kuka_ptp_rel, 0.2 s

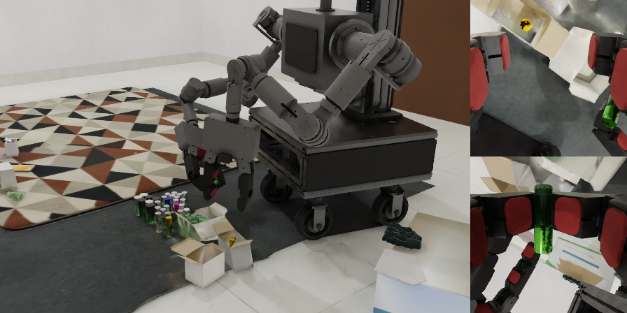R joints 129 -84 50 62 78 -64 -104, 430 4 176, 2 82 -57, -83 -30 -46, 2. L joints -128 -94 142 -95 -33 113 -108, 425 168 211, 3 -13 -99, 65 -75 12, 106. Camera 941 1679 947, -32 -88 -34, -94 34 0

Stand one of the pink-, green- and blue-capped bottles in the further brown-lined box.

R: PTP_REL {A1 0.21, A2 -0.82, A3 1.00, A4 -2.66, A5 1.81, A6 -0.10, A7 0.70}
R: GRIP(0.0)
L: PTP_REL {A1 -1.55, A2 -0.03, A3 -0.31, A4 0.42, A5 -1.73, A6 -0.24, A7 3.48}
